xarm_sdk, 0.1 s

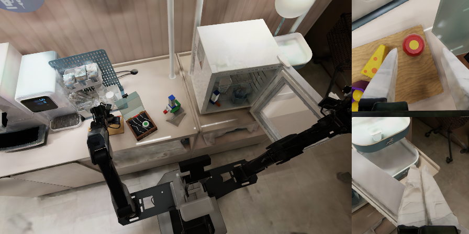R 159 -645 493, 69 -64 -35, -68 -73 1, 0. L 535 323 84, 52 -24 -82, -41 -91 0, 54. Camera -51 93 1136, 41 -12 -90, -28 -96 0
right.set_servo_cartesian([159.5, -645.1, 493.4, 179.0, -69.6, -41.8])
right.set_gripper_position(0)
left.set_servo_cartesian([535.0, 322.7, 84.4, 179.9, -35.1, -24.1])
left.set_gripper_position(464)

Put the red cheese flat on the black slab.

right.set_servo_cartesian([159.6, -645.3, 493.2, 179.0, -69.6, -41.8])
left.set_servo_cartesian([540.3, 325.4, 86.1, 180.4, -35.4, -24.0])
left.set_gripper_position(463)
